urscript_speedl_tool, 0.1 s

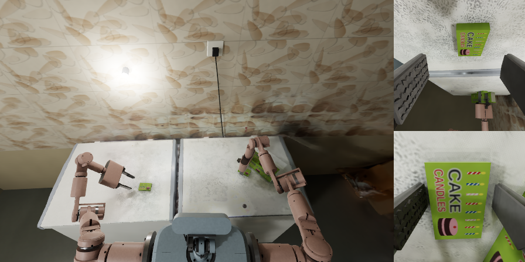R 322 1228 716, 2 100 4, 56 -5 83, 64. L -433 1151 581, 66 75 -3, 6 -1 100, 69. Camera 1244, -1 75 66, 100 1 0

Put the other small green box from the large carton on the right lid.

speedl(in_tool([0.000, 0.000, 0.000, 0.00, 0.00, 0.00]), a=5) # right
rq_move(73) # right
speedl(in_tool([0.000, 0.000, 0.000, 0.00, 0.00, 0.00]), a=5) # left
rq_move(37) # left
